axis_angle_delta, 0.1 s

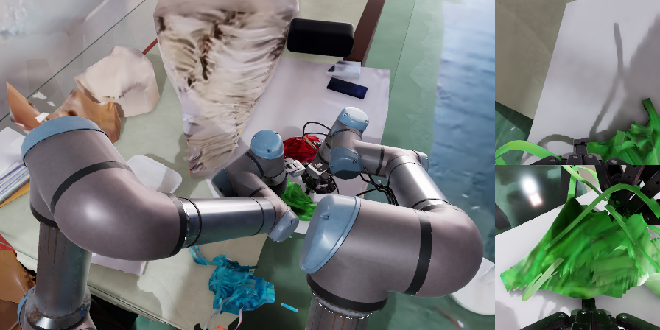R 650 -56 19, -16 22 -96, 48 87 12, 0. L 570 27 24, 8 -13 -99, 94 33 4, 0. Camera 7 -44 953, 59 17 -79, 28 -96 0

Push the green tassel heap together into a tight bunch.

right position: 0.8 -1.2 2.4; rotation: 0.96 0.19 -0.21 0.1; gripper: 0.0
left position: -0.8 1.1 2.1; rotation: 0.54 0.26 -0.80 0.1
